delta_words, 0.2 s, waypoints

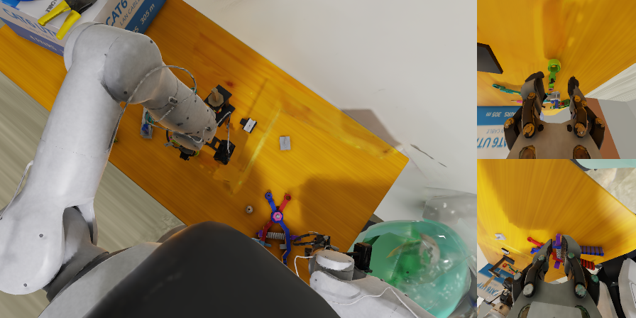R 219 952 -9, 11 96 26, -12 28 -95, 16. L -152 982 284, -18 98 5, -39 -3 -92, 43. Camera 1039, 0 97 25, 100 0 0

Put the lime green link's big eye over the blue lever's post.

R left 1 tipaway 0 close 1 L left 7 up 1 away 6 cw 2 open 1
